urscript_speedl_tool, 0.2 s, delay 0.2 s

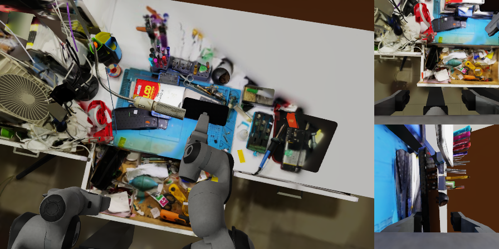R 72 1432 172, 24 39 89, 11 -92 38, 42. L -356 1207 -130, 1 100 0, 99 -1 -16, 78. Camera 1522, 0 99 10, 100 0 0

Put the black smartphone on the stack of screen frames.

speedl(in_tool([-0.001, 0.000, 0.004, 0.05, 0.02, 0.00]), a=5) # right
rq_move(1) # right
speedl(in_tool([0.000, 0.000, 0.000, 0.00, 0.00, 0.00]), a=5) # left
rq_move(0) # left
